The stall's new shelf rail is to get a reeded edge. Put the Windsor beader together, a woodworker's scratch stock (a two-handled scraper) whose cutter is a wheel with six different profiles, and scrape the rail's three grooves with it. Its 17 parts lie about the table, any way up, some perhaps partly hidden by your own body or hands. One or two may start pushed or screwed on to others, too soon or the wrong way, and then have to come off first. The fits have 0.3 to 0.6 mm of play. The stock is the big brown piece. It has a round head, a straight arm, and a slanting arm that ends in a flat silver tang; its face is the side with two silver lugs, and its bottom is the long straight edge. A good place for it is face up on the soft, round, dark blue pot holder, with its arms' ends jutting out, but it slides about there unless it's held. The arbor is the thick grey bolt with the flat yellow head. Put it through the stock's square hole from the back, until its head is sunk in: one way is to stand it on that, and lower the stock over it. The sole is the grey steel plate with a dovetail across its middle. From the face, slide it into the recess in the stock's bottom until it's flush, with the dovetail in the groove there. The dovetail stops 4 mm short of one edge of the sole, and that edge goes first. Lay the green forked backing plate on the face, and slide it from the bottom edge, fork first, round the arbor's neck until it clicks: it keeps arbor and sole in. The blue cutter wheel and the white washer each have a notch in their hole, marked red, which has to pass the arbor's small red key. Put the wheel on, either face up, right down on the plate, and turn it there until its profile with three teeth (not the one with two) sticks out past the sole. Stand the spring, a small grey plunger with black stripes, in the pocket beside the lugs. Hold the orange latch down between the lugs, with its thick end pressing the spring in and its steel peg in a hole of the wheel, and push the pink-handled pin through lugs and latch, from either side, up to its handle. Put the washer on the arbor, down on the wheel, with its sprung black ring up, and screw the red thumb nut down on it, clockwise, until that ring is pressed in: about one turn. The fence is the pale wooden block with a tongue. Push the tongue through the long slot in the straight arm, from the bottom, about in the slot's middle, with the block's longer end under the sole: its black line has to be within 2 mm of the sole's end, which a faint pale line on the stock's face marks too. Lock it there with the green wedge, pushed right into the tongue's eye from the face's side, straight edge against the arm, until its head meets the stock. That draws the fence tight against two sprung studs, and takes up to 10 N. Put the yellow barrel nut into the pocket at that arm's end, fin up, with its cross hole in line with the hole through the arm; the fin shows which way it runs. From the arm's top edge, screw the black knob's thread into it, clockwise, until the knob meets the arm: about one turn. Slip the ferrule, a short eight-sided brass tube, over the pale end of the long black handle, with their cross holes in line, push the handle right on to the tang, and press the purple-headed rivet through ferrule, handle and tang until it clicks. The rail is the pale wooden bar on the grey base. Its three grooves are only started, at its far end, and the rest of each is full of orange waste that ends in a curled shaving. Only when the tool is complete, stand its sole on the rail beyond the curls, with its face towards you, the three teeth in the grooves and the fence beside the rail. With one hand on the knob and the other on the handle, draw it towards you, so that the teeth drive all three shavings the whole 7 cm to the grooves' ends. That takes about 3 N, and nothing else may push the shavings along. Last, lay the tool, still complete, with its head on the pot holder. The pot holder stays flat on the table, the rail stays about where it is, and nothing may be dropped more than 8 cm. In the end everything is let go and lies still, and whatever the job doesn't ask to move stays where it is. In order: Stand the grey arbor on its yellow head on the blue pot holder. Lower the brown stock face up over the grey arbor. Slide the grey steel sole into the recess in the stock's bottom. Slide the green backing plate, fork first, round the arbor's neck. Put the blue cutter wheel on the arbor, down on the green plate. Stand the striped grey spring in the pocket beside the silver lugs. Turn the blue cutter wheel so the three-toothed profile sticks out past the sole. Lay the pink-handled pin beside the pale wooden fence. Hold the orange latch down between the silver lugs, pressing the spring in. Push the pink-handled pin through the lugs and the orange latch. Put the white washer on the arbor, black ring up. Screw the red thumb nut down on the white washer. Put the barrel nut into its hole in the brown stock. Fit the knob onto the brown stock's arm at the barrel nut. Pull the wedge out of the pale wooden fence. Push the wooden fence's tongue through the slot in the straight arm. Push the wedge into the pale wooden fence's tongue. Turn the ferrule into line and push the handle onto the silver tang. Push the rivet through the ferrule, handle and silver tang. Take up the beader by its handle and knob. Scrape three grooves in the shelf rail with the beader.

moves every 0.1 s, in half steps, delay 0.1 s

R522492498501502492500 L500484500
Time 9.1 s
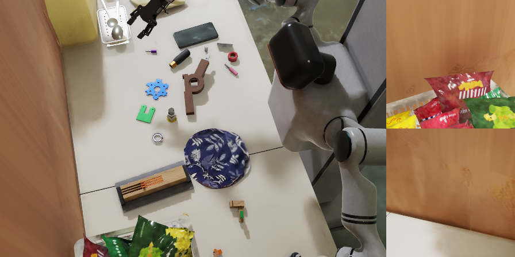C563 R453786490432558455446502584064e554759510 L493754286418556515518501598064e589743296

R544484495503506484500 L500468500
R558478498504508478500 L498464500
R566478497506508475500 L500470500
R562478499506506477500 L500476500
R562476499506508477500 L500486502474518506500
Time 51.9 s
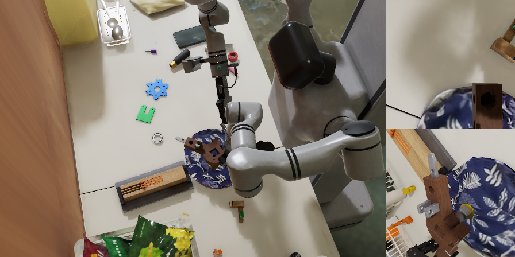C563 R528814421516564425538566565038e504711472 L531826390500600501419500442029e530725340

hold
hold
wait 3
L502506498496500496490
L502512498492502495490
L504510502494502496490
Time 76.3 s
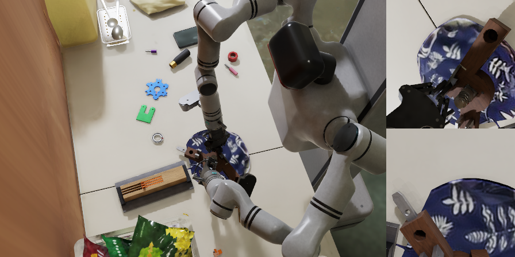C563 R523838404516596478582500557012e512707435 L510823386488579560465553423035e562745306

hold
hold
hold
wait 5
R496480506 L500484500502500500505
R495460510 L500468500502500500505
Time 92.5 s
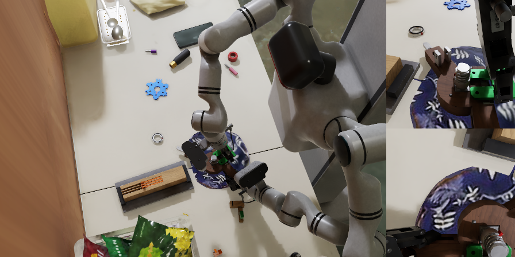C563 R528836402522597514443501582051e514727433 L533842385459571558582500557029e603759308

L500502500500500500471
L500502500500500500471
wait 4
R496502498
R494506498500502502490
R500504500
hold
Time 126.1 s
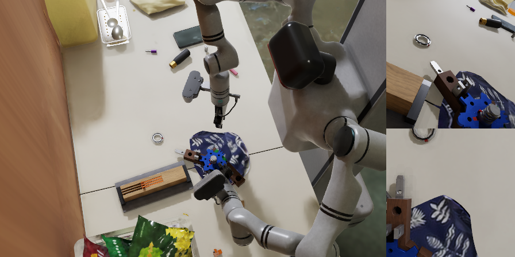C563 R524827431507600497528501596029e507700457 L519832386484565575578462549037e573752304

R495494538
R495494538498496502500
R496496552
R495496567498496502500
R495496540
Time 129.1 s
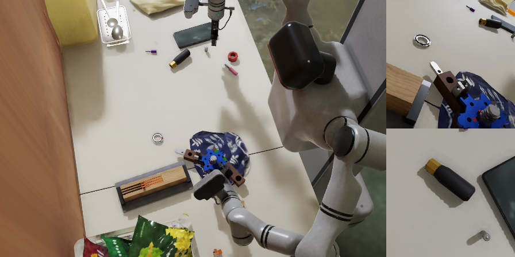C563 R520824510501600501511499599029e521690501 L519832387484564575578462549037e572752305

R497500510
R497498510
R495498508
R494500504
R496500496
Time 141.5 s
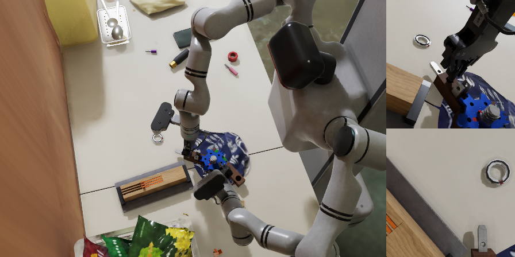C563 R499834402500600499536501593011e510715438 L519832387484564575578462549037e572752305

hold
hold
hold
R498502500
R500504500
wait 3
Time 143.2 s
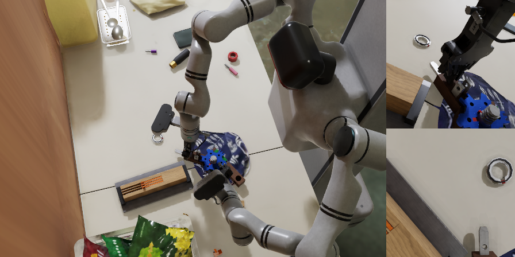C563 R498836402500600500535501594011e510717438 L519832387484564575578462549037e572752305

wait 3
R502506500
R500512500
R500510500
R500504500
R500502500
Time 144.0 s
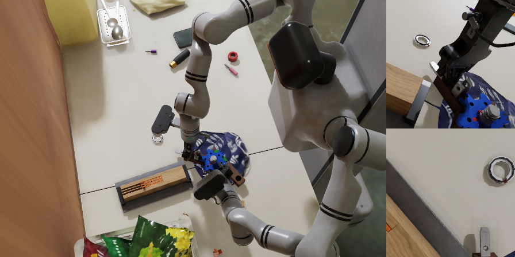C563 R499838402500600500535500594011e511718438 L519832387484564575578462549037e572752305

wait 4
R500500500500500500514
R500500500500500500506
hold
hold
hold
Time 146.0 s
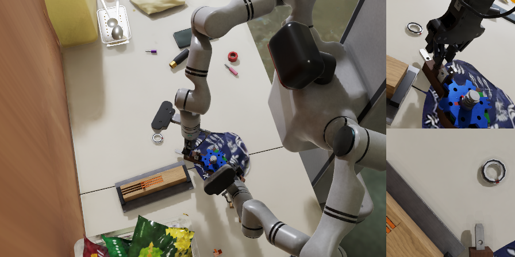C563 R500831402500600500540500592017e510712438 L531830385487573567576464554037e573742299

R510482501498520500510 L536488477484502501500
R516490503500532500510 L535488481484500501500
R520492503500536502507 L519492489490504503500e506482494
R520492499500534502500 L500496494496504504500e520510497
R520492501500532500500
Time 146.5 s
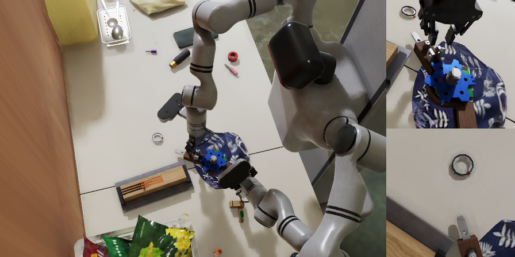C563 R505829403500600500564500577026e512707437 L537828381487579560577470557037e571732295

R520492501500534500500 L504502502
R520492501500534500500
R520492501500534502500
R520492501500534502500
R522492500500534500500e509484491
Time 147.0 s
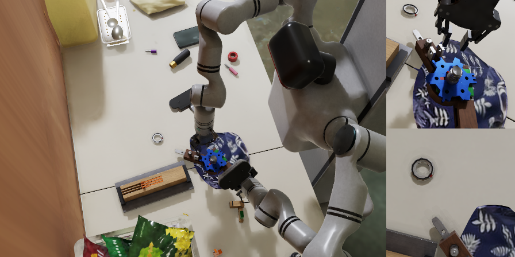C563 R510828404500600501585500552026e514702433 L538828381487579560576469557037e573734295

R520494501498534500500e508486493
R520494501498530500500 Le510508499
R514504501500522502500 Le512510499
R508514499500516502500
R508514499500508500500
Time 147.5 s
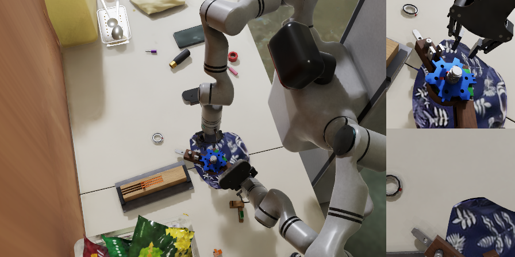C563 R514829404499600500596501529026e517700431 L538828381487579560576469557037e574734295

R506512500
R502514500
R500516500
R500516500
R502514500
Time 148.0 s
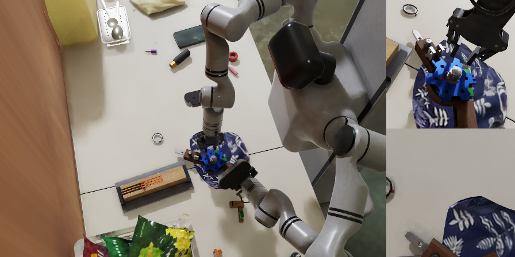C563 R515832404499600500596501528026e517703429 L538828381487579560576469557037e574735295

R502510502
R500506500
hold
hold
hold
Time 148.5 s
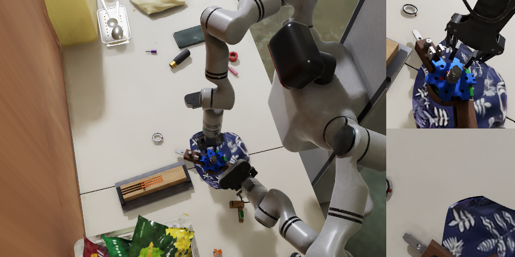C563 R515833405500600500596500528026e517705429 L538828381487579560576469557037e574735295

hold
R500506500
R500512500
R502508500
R502508500
R500512500
R500510500
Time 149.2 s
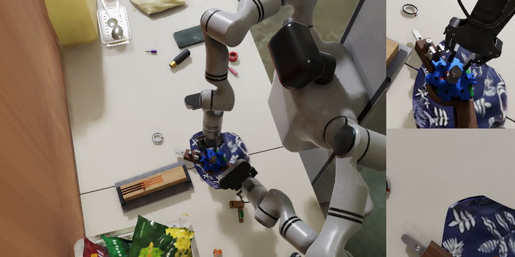C563 R515836405499600500596500528026e517706428 L538828381487579560576469557037e574735295

hold
hold
hold
hold
R500500500500500500474
R500500500500500500474
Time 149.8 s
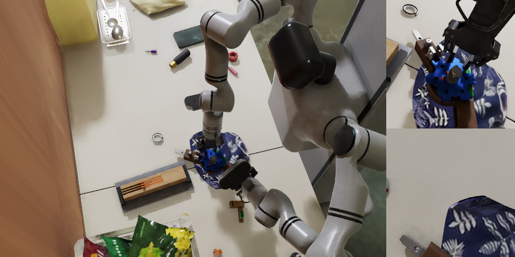C563 R515836405499600500596500528020e517707428 L538828381487579560576469557037e574735295

R500500500500500500481
R500500500500500500482
R500500500500500500482
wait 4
R502500500500508500490
R504500502500514500490
R506500502500514500490
R506500502500514500490
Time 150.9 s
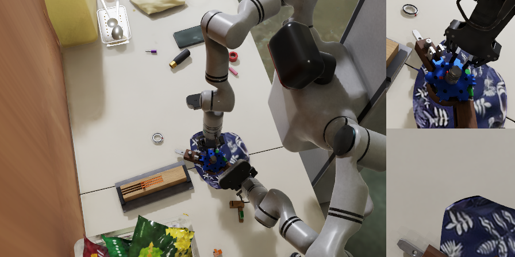C563 R516837405500600500598500520020e517707428 L538828381487579560576469557037e574735295

R504500500500508500490
hold
hold
hold
R502500500500500500514
R500500500500500500507
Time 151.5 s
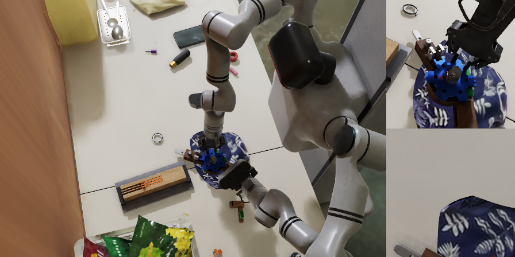C563 R516837405500600500599500517020e518706427 L538828381487579560576469557037e574735295

R500500500500500500505
hold
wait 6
R500478500
R500458500
R503452518496496498500
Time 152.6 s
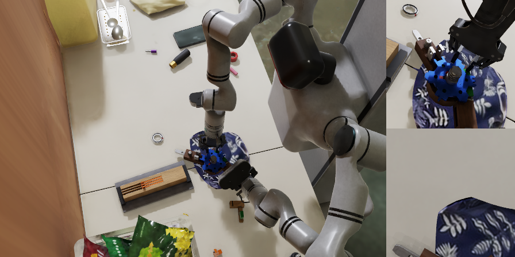C563 R517833405500600501599500517026e518703429 L538828381487579560576469557037e574735295

R509458541494492496500
R510474561494490496505
R510486561492488495505
R515494563492488495500
R515496563492490495500
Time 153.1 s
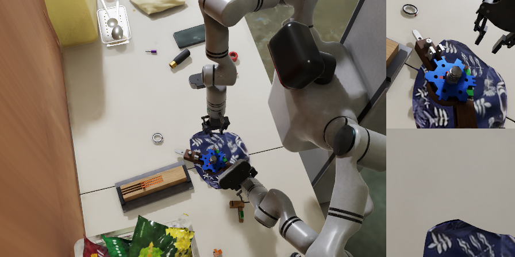C563 R521827420504600496596497527031e515694438 L538828381487579560576469557037e574735295

R519494563490486495500
R517494565490488495500
R519494563492490495500
R519496563492490495500
R519496563490488495500
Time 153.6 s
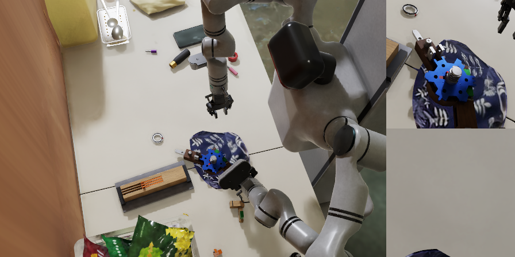C563 R525826438510599490592495540031e511692448 L538828381487579560576469557037e574735295

R519496565490488495500
R519496565490490495500e488504553
R519496565492490495500e490504555
R523494563490488495500
R519494565490490497500
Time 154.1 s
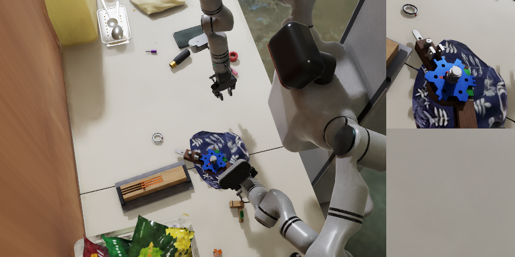C563 R530825455516597483586495551031e508693462 L538828381487579560576469557037e574735295

R519496569490490497500
R517496565490490497500
R519496567490488497500
R519496563490488497500
R518498561492490497500
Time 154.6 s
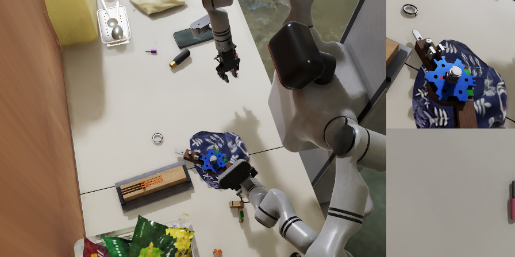C563 R535825473521595477580497561031e508696476 L538828381487579560576469557037e574735295

R516498551492492497500
R513498541492494497500
R510498533494494498500e509506535
R510498527496496498500e508502531
R506498522496498500500
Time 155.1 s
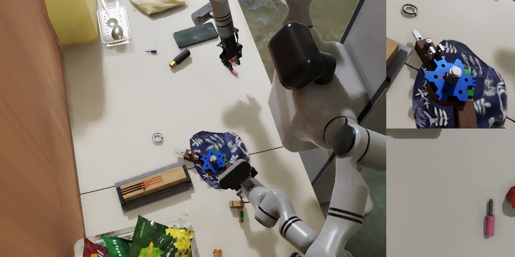C563 R538824483525593474575498566031e509699484 L538828381487579560576469557037e574735295

R505498518
R505498516498498498500
R505498514
R505500514498498498500
R507500514498498500500
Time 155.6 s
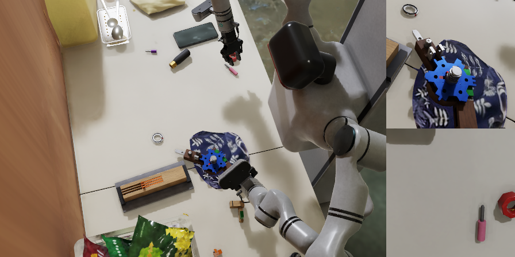C563 R539824487526592472574499567031e510700487 L538828381487579560576469557037e574735295

R505500512
R502498506
hold
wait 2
R496524504
R493548509
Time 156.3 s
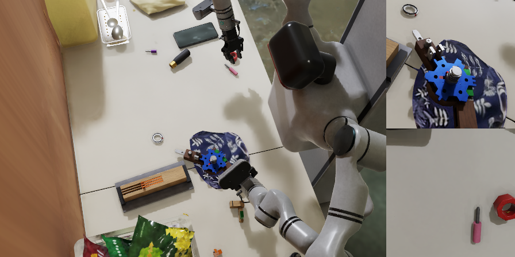C563 R539825489525593472574500568031e510703489 L538828381487579560576469557037e574735295

R495558508
R499554508
R500546504
R504526500
R506520496
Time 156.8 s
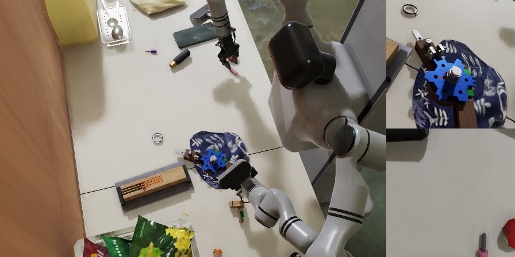C563 R537837491526593472573500568031e509713491 L538828381487579560576469557037e574735295

R504522496
R504522496
R506518496
R506516494
R506516494
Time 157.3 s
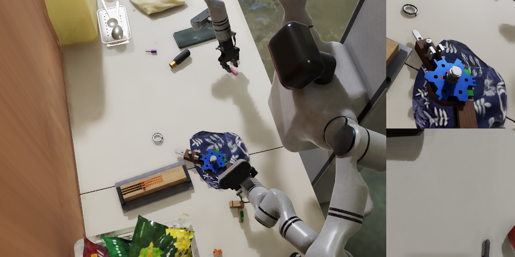C563 R538842490526593472574500568031e509717491 L538828381487579560576469557037e574735295

R506514494
R504510496
R504508496
R504508496
R504506496
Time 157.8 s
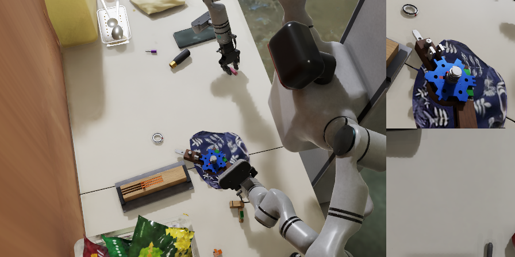C563 R539844490526593472574500568031e509719491 L538828381487579560576469557037e574735295

R502504498
hold
hold
R500502498498498498486
R500504498500498498486
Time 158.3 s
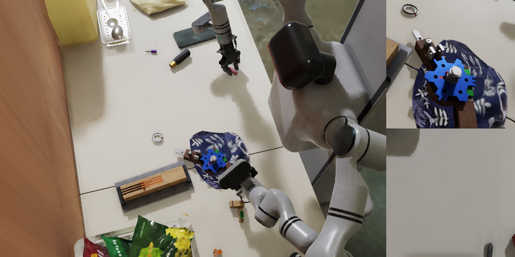C563 R538844489526592472573500568026e509720491 L538828381487579560576469557037e574735295

R504504500500500500490
hold
hold
hold
R498500500500500500484
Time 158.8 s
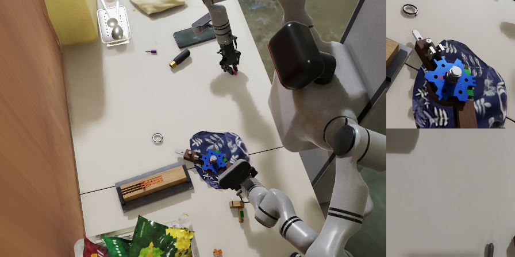C563 R539845489526592472573500568017e509721491 L538828381487579560576469557037e574735295

R498500500500500500484
R498500500500500500489
R498500500500500500489
R500500500500498500489
hold
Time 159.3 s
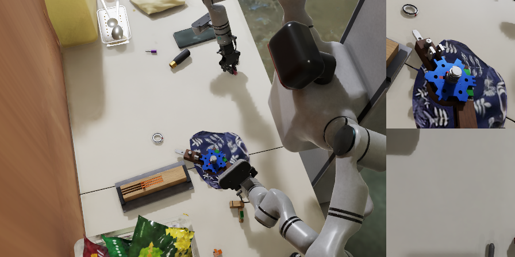C563 R539845489526592472573500568012e509719491 L538828381487579560576469557037e574734295

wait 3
R500478500 L500484500500500500492
R500458500 L500468500500500500492
R492454478500504502490 L496462496500502502495
R491460455 L498466494
R489476435500506502490 L498480496495522516500
R487490431500508502490 L498494498493544535500
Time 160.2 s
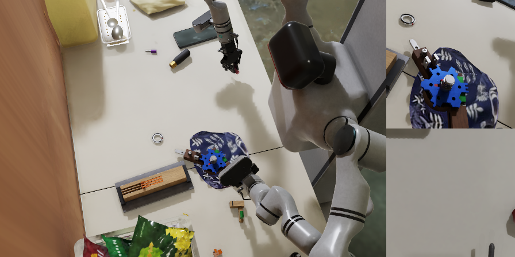C563 R539836482526592472575500567012e508711487 L538820381488579560582474551031e574730294

R491496426500508500490 L500500498491550539500
R496498450 L502500498494530525500
R496498450500504500490e500488496 L498498500496532524500e506504500
R496498440502506502490e502486498 L498500500493546535500
R493494426500506502490 L500502500493548537500
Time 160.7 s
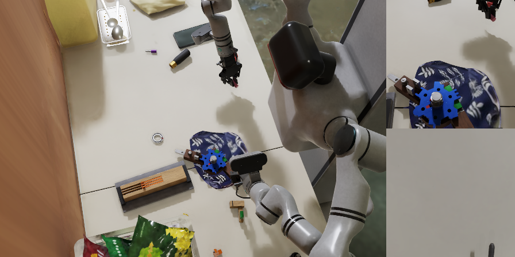C563 R538835465524593471578500563012e507708483 L537820381487579560599505515031e574729293

R495496454500506500490 L502500500496532524500
R497498452500506500490 L500500498496530524500
R497498438502508500490 L498500498493544537500
R496494422498506500490 L500502498491550539500
R499498454 L500500498494532525500
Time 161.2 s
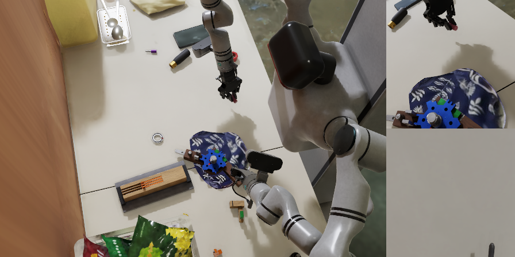C563 R536834450522593469581500558012e506707481 L538820381487579561590535474031e574729293

R499498454502506500490e504510522 L495500488495512510500
R498498440502508500490e506518532 L492498478492506507500
R495496432500510500490 L492498475490506505500
R499500460502508500490 L495498482492504503500
R499498454500502502490e503530512 L490498475488506507500e504492498
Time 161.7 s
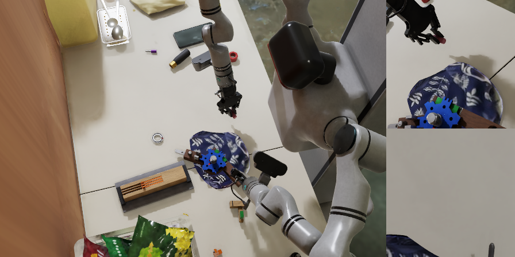C563 R535833434520593468584500554012e507711484 L536820378487581557586538465031e573726293

R498500448502506500490 L487498461485510509500e504486496
R497496426500506500490 L486500451481510509500
R498498452 L490498467486506507500
R496498450498504500490 L488496469486508507500
R491498438500508500490 L487498459484510507500
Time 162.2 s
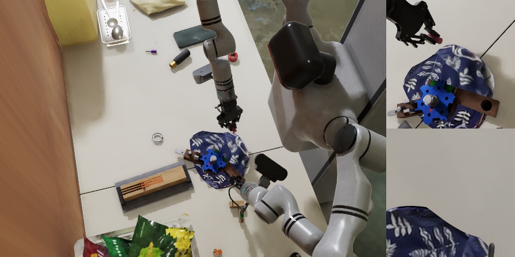C563 R534833422519593468587499549012e506716479 L534820369485587547580538454031e573722293

R494494422498506502490e490510441 L483498453481512509500
R498496448 L488498467486508505500
R494496448500502500490 L488496469486508505500
R488498439502508500490 L487498457484510507500
R490494422498510500490 L484498451480512507500
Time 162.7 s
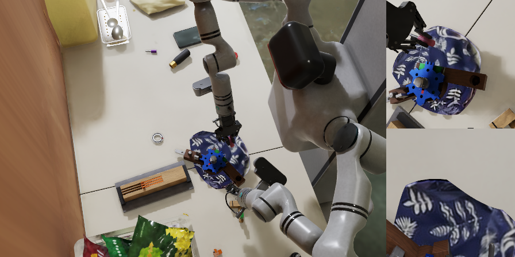C563 R531832406516593467590500544012e504718468 L530819359483592536572536441031e572717293

R498496450 L491498465486506505500
R494496450500506500490 L488496469486508505500e500494500
R488496439500508500490 L489498461484510505500
R488492425498510500490 L485498453482512505500
R495496452500508498490 L487498465486508503500
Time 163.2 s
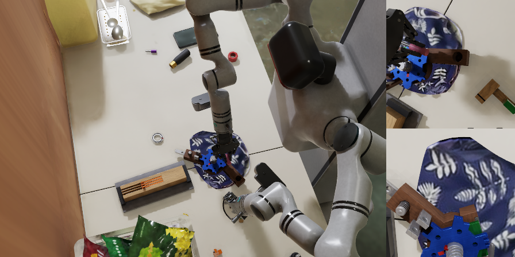C563 R528831390513593466593501536012e505720457 L528819349482595525565530431031e571714293

R494496450500506498490 L487498465486508503500
R486496441500510500490 L489498459482512505500
R486492425498512500490 L484498451480512505500
R493498452500508500490 L490498467486508503500
R494496450500506498490 L487498465486508503500
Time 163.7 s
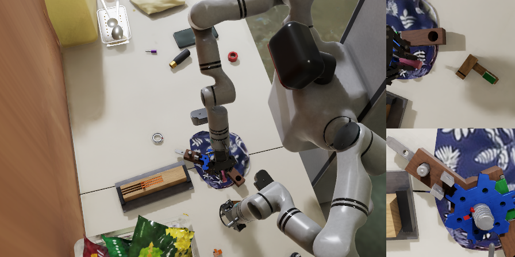C563 R525830376510593464596501529012e507722447 L525818340480597513558523422031e570711294

R488496439500510498490 L487498459482510503500
R487494427498512498490 L484496451480512503500
R495498454500506498490 L490496467486510503500
R497520464500506498490 L487496459484510503500
R496536468500506500490e524530466 L485498453480512501500
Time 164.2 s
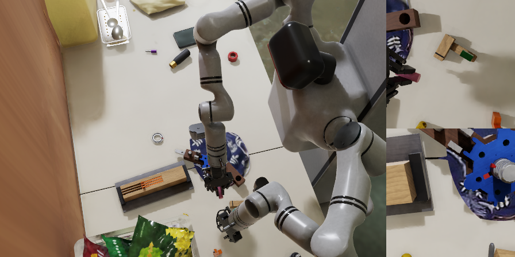C563 R521830363508593463598501522012e511726439 L522818331479598502549512414030e568710294

R502534472 L485496455482510501500
R505532484 L488496469486510501500
R504530494 L492498473488506501500e500506500
R506528500 L492498477490504501500e500508500
R502516500 L497500488
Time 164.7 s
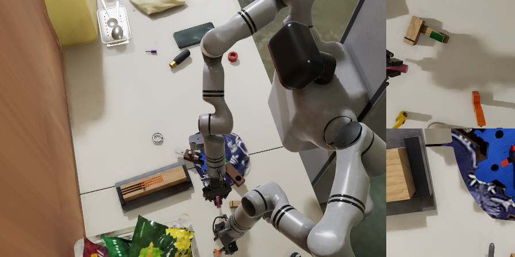C563 R521838360507593463598501521012e515733434 L520817322478597491543501410030e567709295

R502514500 L498500494
R500514500
R502516500
R502516500
R502516500
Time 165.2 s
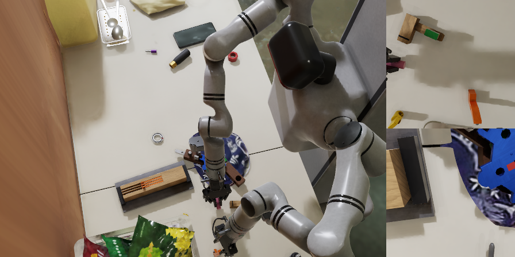C563 R521842360507593463598501521012e516736434 L520817321478597490543501410030e567710295

R502512500
R502506500
hold
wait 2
R500506500
R500512500
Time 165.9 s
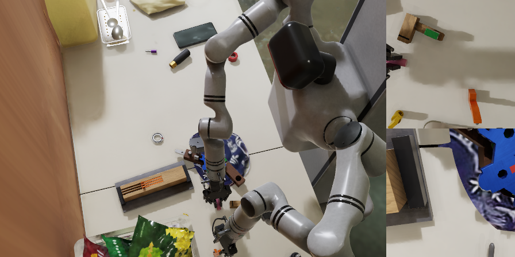C563 R521844360508593463598500521012e517737434 L519817321478597490543501410030e567710295

R500508500
hold
hold
hold
R500500500500502500514
R500500500500502500507
